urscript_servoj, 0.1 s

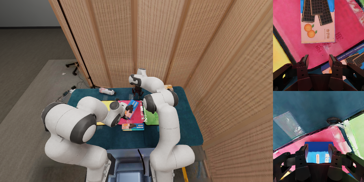R joints 12 46 5 -81 10 111 -8, 623 -34 79, -31 15 -94, -45 -89 1, 44. L joints -9 -2 -16 -166 -1 176 -42, 361 88 93, 20 -8 -98, -45 -89 -2, 45. Camera -116 -47 1087, 63 1 -78, 3 -100 0
servoj([0.2049, 0.8024, 0.0854, -1.4166, 0.1735, 1.9430, -0.1395]) # right
rq_move(122) # right
servoj([-0.1506, -0.0415, -0.2776, -2.8992, -0.0148, 3.0719, -0.7386]) # left
rq_move(121) # left

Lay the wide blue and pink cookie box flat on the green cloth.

servoj([0.2043, 0.8269, 0.0901, -1.4441, 0.1719, 1.9924, -0.1580]) # right
rq_move(120) # right
servoj([-0.2499, 0.1190, -0.1125, -2.8555, 0.1612, 3.1792, -0.8594]) # left
rq_move(119) # left
